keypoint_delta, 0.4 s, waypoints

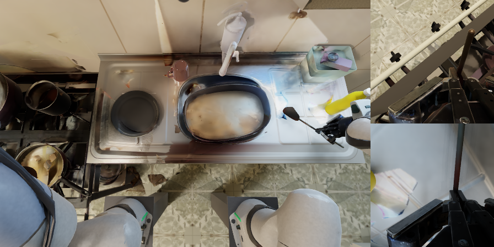R 564 797 188, -18 98 12, -58 -1 -81, 6. L -763 730 -84, -48 84 -25, -73 -23 64, 7. Camera 841, -2 96 27, 100 2 0

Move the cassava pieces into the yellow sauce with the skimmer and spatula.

R500522502497500495503500505 L480478533548528533532520535
